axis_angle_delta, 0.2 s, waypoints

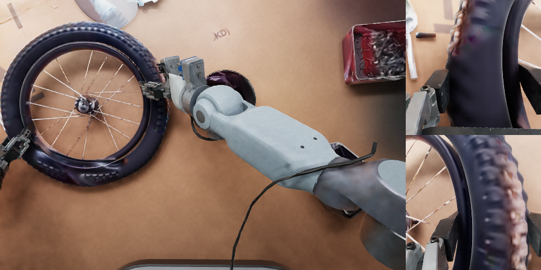R 519 146 49, 40 60 -70, 40 -80 -45, 61. L 384 479 62, 76 -4 -65, 28 -88 39, 61. Camera 294 3 847, 9 0 -100, 0 -100 0

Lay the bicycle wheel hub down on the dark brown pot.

right position: -0.1 0.2 0.1; rotation: 0.89 -0.20 0.40 0.1; gripper: 2.0
left rotation: -0.42 0.88 0.22 0.2; gripper: 2.0
